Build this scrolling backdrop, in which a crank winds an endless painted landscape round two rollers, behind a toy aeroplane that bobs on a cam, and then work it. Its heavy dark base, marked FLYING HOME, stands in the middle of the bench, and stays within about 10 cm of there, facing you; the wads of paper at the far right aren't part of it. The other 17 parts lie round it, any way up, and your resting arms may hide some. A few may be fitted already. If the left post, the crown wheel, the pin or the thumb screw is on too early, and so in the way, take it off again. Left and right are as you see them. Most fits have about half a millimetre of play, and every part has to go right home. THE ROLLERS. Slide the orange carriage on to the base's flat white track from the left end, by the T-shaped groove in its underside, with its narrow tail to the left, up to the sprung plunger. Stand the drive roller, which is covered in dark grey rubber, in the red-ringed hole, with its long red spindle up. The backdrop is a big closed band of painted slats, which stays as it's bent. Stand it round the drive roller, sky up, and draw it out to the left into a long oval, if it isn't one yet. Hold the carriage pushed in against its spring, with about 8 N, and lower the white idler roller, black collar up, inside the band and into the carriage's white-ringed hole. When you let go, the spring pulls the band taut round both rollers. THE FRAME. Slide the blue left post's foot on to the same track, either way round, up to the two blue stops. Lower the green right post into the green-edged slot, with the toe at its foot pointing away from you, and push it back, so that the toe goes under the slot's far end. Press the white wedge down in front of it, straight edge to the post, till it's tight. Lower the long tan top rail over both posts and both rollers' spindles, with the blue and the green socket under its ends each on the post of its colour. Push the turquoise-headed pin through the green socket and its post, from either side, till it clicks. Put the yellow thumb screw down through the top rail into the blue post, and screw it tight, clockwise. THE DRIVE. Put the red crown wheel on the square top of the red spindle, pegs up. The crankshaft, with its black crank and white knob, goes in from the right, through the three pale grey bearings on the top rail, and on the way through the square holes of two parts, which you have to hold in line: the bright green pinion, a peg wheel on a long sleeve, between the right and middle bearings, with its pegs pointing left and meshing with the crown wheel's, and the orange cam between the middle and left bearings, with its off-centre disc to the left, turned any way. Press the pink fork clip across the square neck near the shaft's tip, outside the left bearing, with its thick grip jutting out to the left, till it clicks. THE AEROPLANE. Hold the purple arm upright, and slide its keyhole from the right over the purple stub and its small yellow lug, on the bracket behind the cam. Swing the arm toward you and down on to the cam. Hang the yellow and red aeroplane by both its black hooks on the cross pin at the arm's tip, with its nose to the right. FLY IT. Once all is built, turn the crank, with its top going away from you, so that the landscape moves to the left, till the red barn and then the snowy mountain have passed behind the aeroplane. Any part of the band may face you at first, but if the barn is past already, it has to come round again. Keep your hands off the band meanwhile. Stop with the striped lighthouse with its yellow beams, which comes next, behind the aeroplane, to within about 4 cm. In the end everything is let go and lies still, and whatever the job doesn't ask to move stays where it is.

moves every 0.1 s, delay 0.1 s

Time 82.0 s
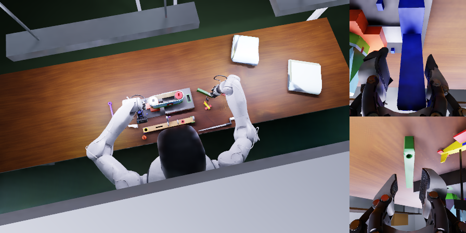C577 R564842373468594514461500408034e605795289 L436838346497597525402503479052e398775263

L499498502
L499498502
L500489498
L500480495
L500474495
